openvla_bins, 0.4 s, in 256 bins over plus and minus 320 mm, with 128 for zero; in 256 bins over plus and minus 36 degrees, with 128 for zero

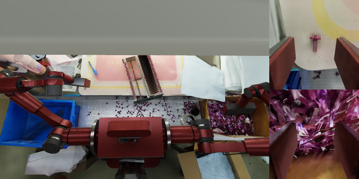R 684 188 934, 26 60 76, 96 -9 -26, 37. L -338 -32 865, 2 11 99, 99 12 -3, 39. Base. Camera 1036, 0 -28 -96

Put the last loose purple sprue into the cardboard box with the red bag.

128 128 128 128 128 128 101 129 129 137 126 129 128 89 128 128 128
